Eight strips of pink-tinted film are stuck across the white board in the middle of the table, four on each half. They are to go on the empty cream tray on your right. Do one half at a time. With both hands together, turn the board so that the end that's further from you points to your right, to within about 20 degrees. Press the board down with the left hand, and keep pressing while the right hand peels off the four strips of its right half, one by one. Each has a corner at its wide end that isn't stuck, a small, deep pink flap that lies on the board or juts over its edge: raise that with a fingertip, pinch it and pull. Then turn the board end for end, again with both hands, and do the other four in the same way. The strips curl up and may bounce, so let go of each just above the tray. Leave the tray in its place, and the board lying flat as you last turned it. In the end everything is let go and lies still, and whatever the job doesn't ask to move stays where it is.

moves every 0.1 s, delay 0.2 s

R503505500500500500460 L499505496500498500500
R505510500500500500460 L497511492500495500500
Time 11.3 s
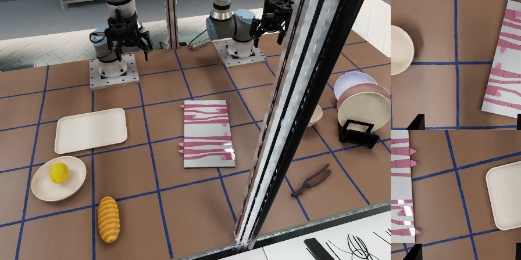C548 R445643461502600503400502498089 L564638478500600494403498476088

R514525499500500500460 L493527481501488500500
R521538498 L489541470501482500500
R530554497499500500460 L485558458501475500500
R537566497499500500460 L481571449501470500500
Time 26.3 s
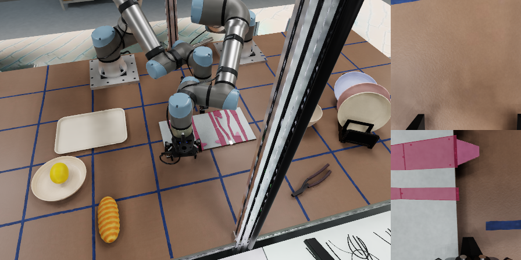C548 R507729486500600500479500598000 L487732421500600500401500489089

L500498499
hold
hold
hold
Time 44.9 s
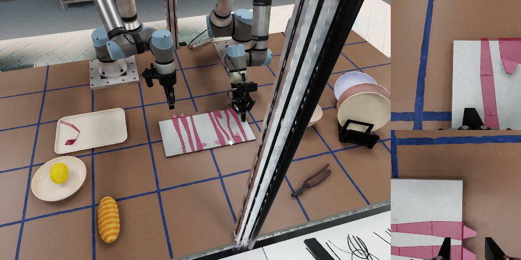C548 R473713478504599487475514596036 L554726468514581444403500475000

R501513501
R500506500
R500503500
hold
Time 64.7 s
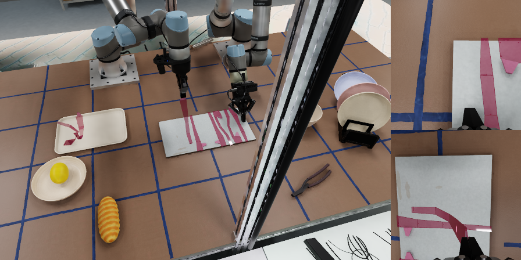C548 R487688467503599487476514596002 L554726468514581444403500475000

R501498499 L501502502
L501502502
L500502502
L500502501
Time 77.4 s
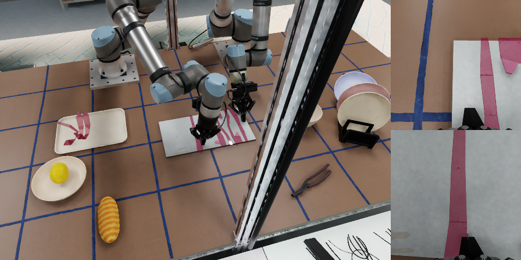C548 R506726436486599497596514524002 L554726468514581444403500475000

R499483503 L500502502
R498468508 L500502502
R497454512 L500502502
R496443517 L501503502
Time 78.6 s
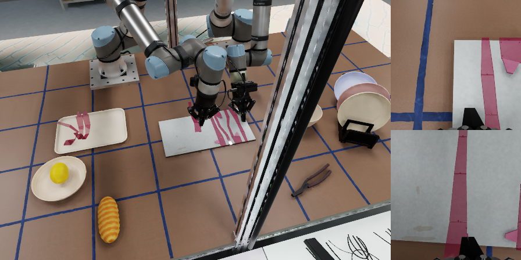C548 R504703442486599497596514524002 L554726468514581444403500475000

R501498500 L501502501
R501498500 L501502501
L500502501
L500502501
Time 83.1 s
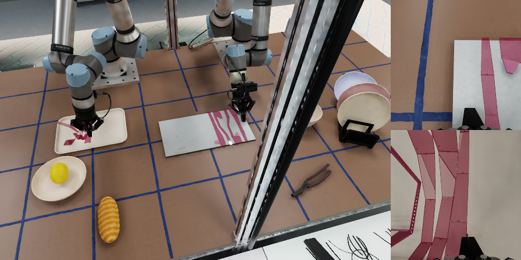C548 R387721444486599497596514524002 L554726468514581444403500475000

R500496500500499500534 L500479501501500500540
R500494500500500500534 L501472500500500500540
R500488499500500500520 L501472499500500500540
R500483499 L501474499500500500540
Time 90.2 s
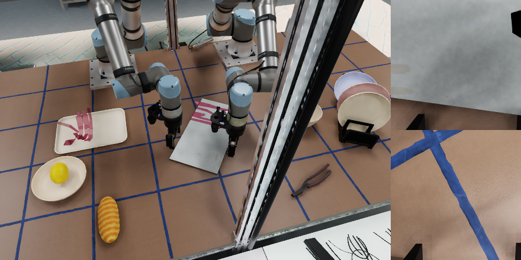C548 R478733441500600499516501599088 L539732435500600500516500599088

R551500452500446500500 L519497562499446500500
R557500459500446500500 L511497564499446500500
R561500465500446500500 L504497565500446500500
R565500472500446500500 L496497565500446500500
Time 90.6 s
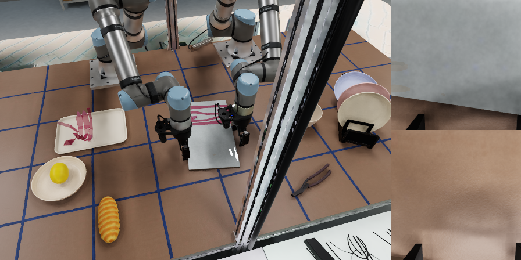C548 R489733426500600500466500594088 L546732451500600500466500594088

R568500479500446500500 L489497564500446500500
R570500488500446500500 L481497562500446500500
R571500495500446500500 L474497560499446500500
R571500504501446500500 L467497556499446500500
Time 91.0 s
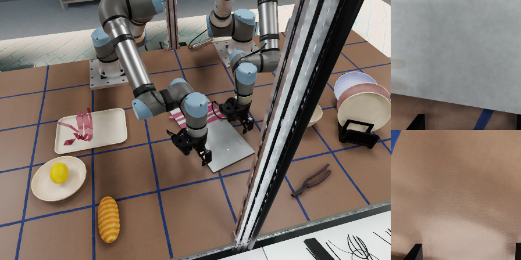C548 R505732419500600500428500570088 L546732467500600501428499569088

R571500511501446500500 L461497552499446500500
R569501519501446500500 L455497547499446500500
R567501526501446500500 L450498543500446500500
R562501533500447500500 L447498535500448500500
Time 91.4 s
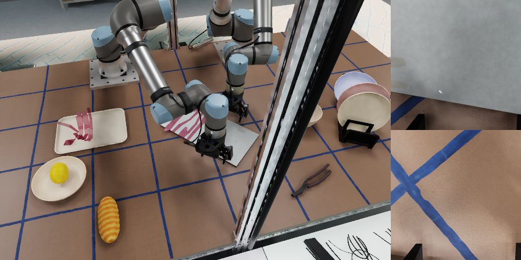C548 R520732419500600500407500537088 L539732479500600500407500536088

R556501537500449500500 L445498529500450500500
R548501539500454500500 L448498522500455500500
R540501539500458500500 L451497516500459500500
R532500535500465500500 L458497510499465499500
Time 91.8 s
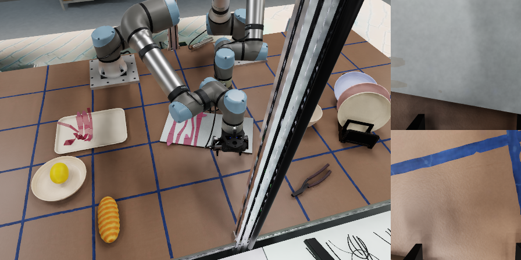C548 R536732427500600500401500488088 L525732489500600501401500488088

R525500531501470500500 L464497506499471499500
R518500524501478500500 L472498503499478499500
R512500518501483500500 L479499502500484500500
R508501513501490500500 L487499501500490500500
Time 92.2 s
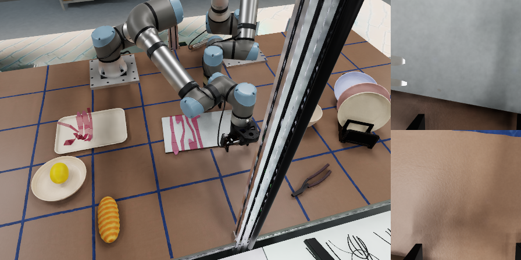C548 R544732435500600500408500460088 L515732492500600500408500460088

R504501508500494500500 L492499500500494500500
R502501506500497500500 L495498499500497500500
R501501504 L497498499
R501500503 L498498499
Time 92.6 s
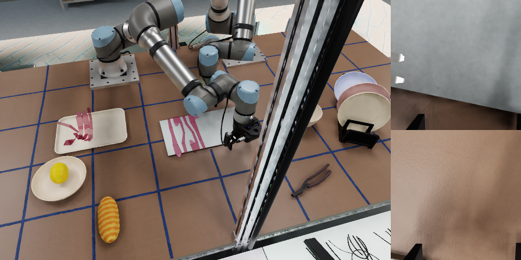C548 R545732437500600500412500453088 L512732492500600500412500453088

R501499502
hold
hold
hold
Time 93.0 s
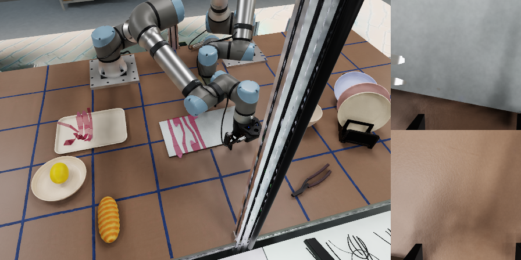C548 R545733438500600500412500453088 L512732492500600500412500452088

hold
hold
hold
hold
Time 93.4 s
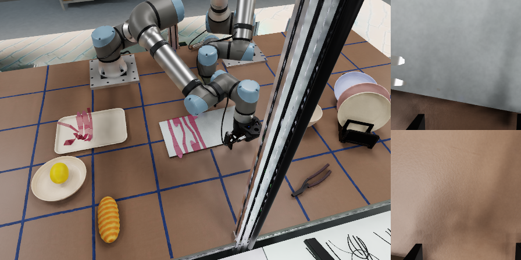C548 R546733438500600500412500452088 L512732492500600500412500452088

hold
R500494499500500500460 L501495501500500500460
R500488499500500500460 L500490501500500500460
R499470498500503500460 L500474502500500500460
R498453497500507500490 L500459503
R486438501500522500463 L516453495496502498460
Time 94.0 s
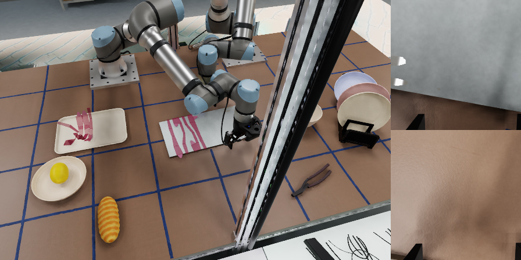C548 R546731438500600500412500452073 L512730492500600500412500453076

R474427504500536500478 L532451488492503496460
R454430511500553500487 L551463479485506493460
R437438518501565500487 L566476472479509490460
R424450523501574500500 L575487466475511488460
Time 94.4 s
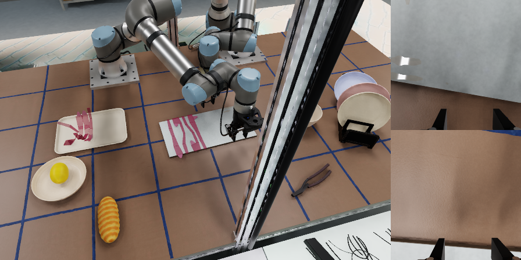C548 R543718439500600500406500466043 L515720491501600497411500454044

R415459527501579500500 L580494463472512487473
R411465529500581500500 L583497462470512487487
R408469530500582500500 L584499462469512488491
R413473529500580500500 L573512468471511489500
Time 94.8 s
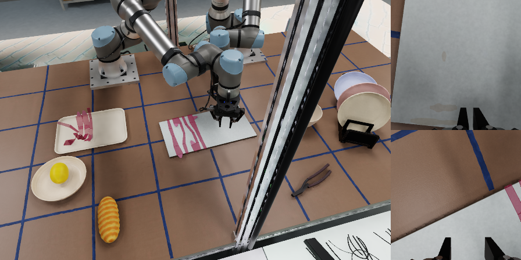C548 R527705443500600500403500524036 L532716483509597477408499462005

R418476527500577500500 L562523473474511491500
R434481522500563500500 L542528483481508493500
R449486517500550500500 L526529490486506495500
R467491511500533500500 L514522496492503497500
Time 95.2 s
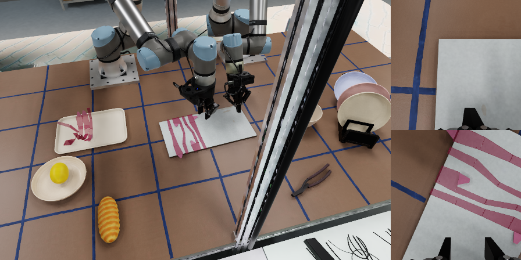C548 R504697451500600500444500583036 L551719473514586451404499472000

R480495506500519500500 L507515499496502499500
R489497503500510500500 L503509500
R494499501500505500500 L501505501
R497500500 L500504501
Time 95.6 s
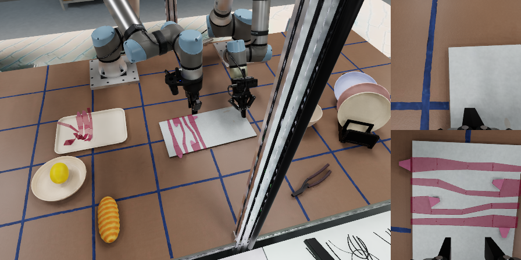C548 R496694454500600500468500595036 L554723472514582445403500475000

L500503501
L500502501
hold
hold
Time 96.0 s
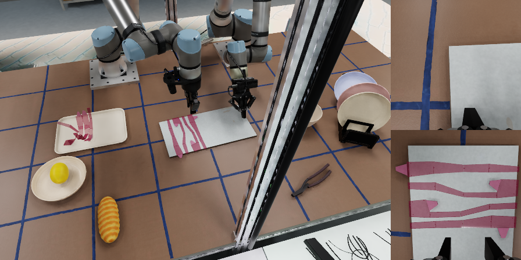C548 R495694454500600500470500595036 L554724472514582444403500475000

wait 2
R498504494 L500501500
R496507487502500501500 L500502500
R490518468504500501500 L500503500
R484528451506500502500 L500503499
R477540432509500503500 L500503499
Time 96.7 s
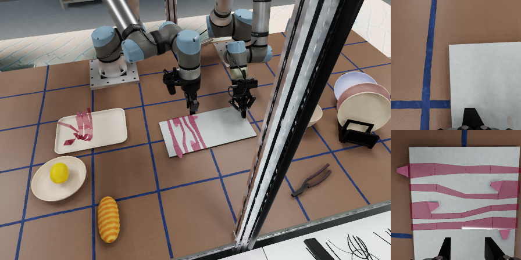C548 R495695452500600500470500595036 L554725472514582445403500475000

R471550417510500503500 L500504499
R471557416510500503500 L500504499
R472562420509500503500 L500504499
R479557442507500502500 L500502499
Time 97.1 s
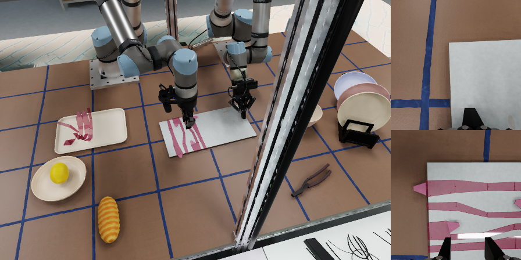C548 R489705435498600507470492595036 L554726473514582445403500475000

R485550461505500502500
R491536479503500501500
R495523490
R498513495
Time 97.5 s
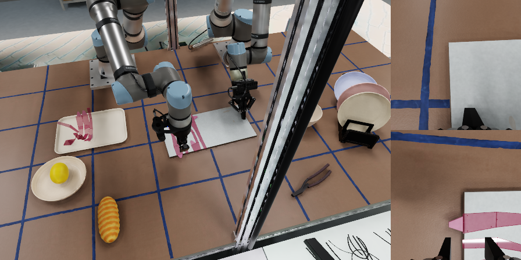C548 R484718421496599513471487595036 L554726472514582445403500475000

R499507497
R500504499
R500502499
hold
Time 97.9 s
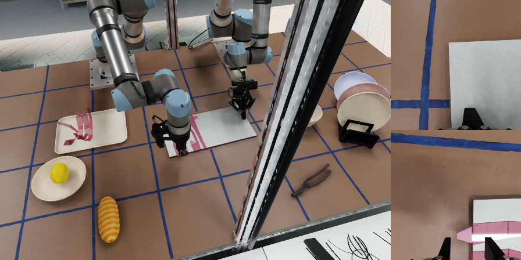C548 R484721420496599513471486595036 L554726472514582445403500475000

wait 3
R499505502
R497511503
R497516503
R497520504
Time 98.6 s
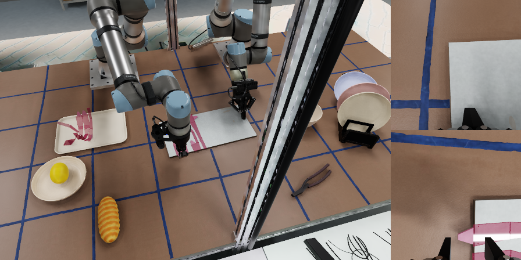C548 R484722420496599513471486595036 L554726472514582445403500475000

R498518504
R498515504
R498510505
R498507505
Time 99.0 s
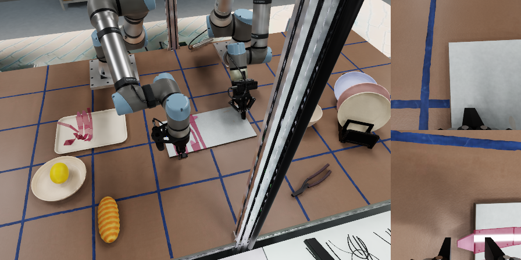C548 R483725421496599513471486595036 L554726472514582445403500475000

R498504506
R498502506
R498498505
R499495504
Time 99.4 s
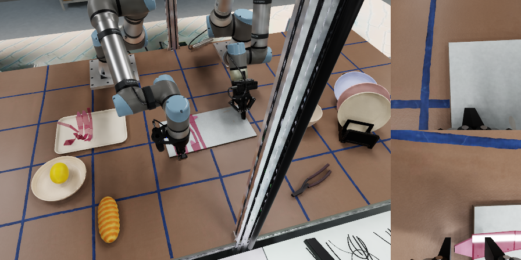C548 R483728422496599514471486595036 L554726472514582445403500475000

R499493504
R499492504
R499492505
R498491506
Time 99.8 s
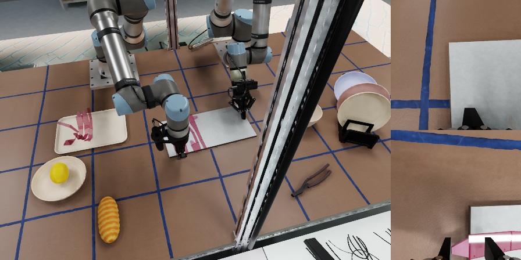C548 R482727423496599514471486595036 L554726472514582445403500475000

R498492507
R498493507
R498494507
R498495507
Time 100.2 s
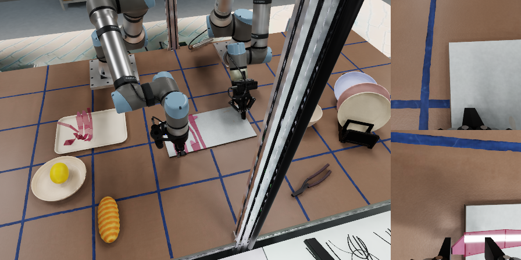C548 R482725424496599514471486595036 L554726472514582445403500475000

R500497502
R502499498
R503502493
R504504490
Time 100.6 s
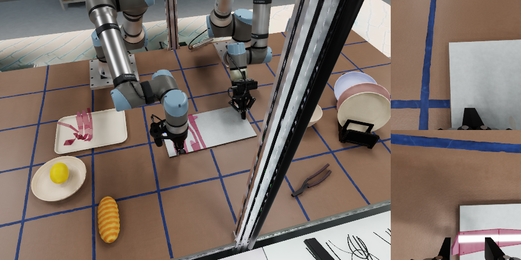C548 R481724425496599514471486595036 L554726472514582445403500475000

R504505492
R503504494
R502503497
R501502499
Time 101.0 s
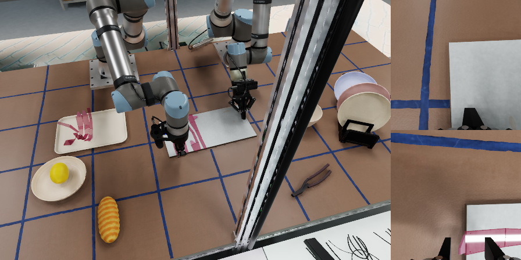C548 R482725423496599513471486595036 L554726472514582445403500475000

hold
hold
hold
R500500500500500500464
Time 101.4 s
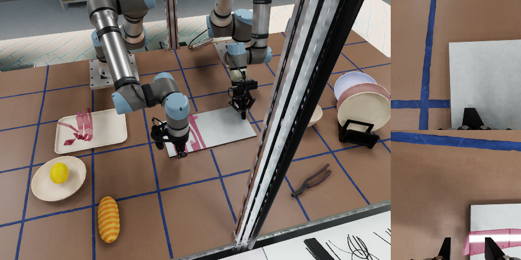C548 R483726422496599513471486595036 L554726472514582445403500475000

R500499500500500500464
R500499500500500500464
hold
R500499500500500500479
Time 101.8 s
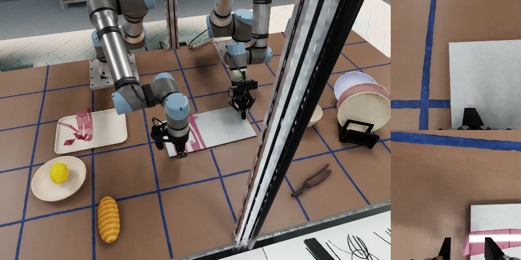C548 R483726422496599514471486595028 L554726472514582445403500475000

R500499500500500500495
R500496500
R500494500
R500489501
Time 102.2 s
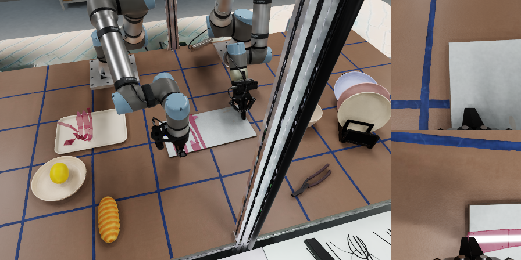C548 R483726423496599514471486595002 L554726472514582445403500475000

R499485502
R498472506
R497462510
R495448515
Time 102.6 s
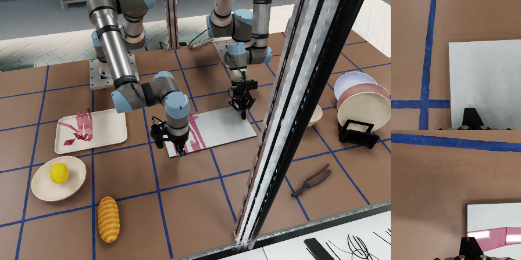C548 R482724423496599514471486595002 L555726472514582445403500475000

R494438519
R494431522
R493426523
R494429522
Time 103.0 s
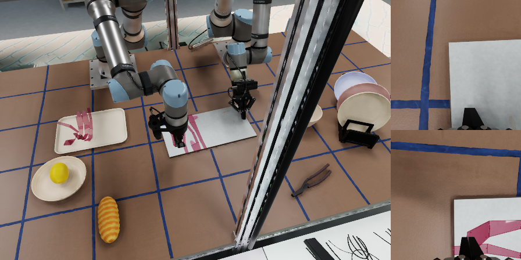C548 R481713426496599514471486595002 L555726472514582445403500475000

R494432521
R495445517
R496457513
R498471509
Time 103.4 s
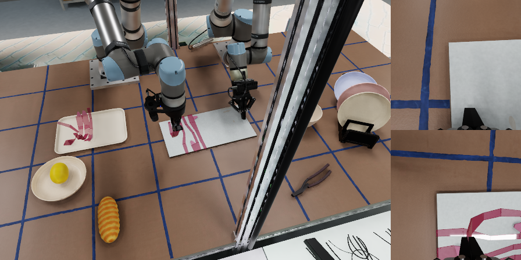C548 R480694431496599514471486595002 L555726472514582445403500475000

R499482505
R500490503
R500495501
R500497501
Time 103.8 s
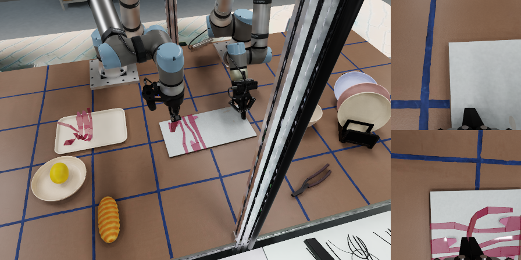C548 R479688433496599514471486595002 L555726472514582445403500475000

hold
hold
hold
hold
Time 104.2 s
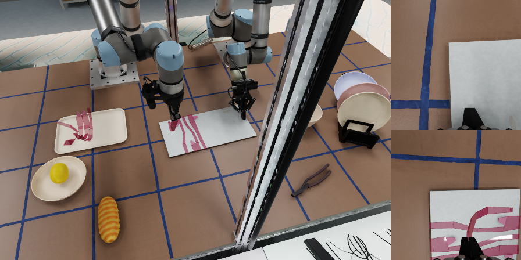C548 R479687434496599514471486595002 L555726472514582445403500475000

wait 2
R494499501 L500502500
R487497502 L500502500
R467491505 L500502500
R448486508500501500498 L500502500
R426481512 L500502501
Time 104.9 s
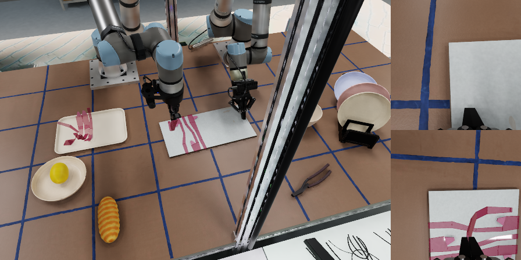C548 R477686434496599514471486594002 L555726472514582444403500475000

R409479515500502500498 L500502501
R397479517500503500498 L500502501
R390480519499503500498 L500502501
R387483520499503500498 L500502501
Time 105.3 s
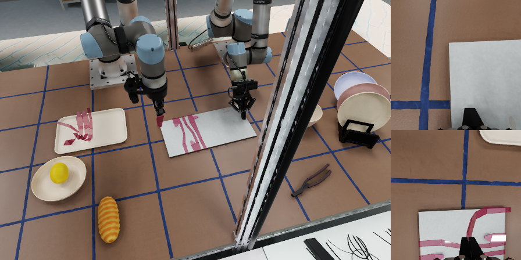C548 R463682437496599514471486595002 L555726472514582444403500475000

R385486521499503500498 L500502501
R384488521 L500502501
R384490521 L500502501
R384495521 L500502501
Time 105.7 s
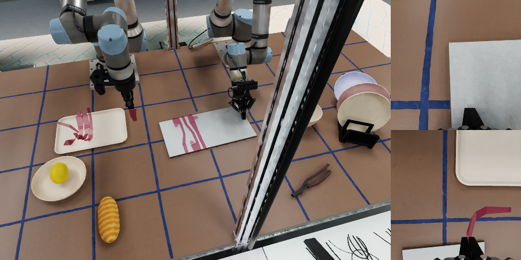C548 R436678441497599513474486595002 L555726472514582444403500475000

R384499521500501500498 L500502501
R397523517 L500502501
R411545514 L500502501
R439571504 L500502501
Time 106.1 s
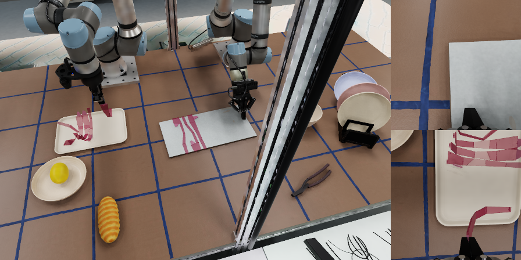C548 R408676446497599513474487596002 L555726472514582444403500475000

R463590496 L500502501
R482595487 L500502501
R494594480 L500502501
R500577480 L500502501
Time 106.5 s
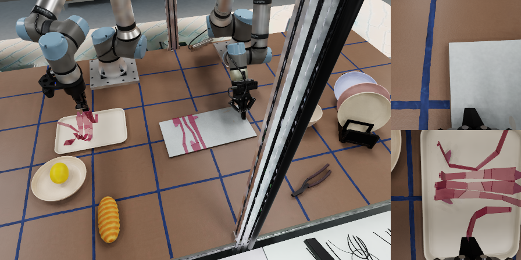C548 R392691447497599513475487596002 L555726472514582444403500475000

R502560482 L500502501
R502540488 L500502501
R502524493 L500502501
R501513496 L500502501
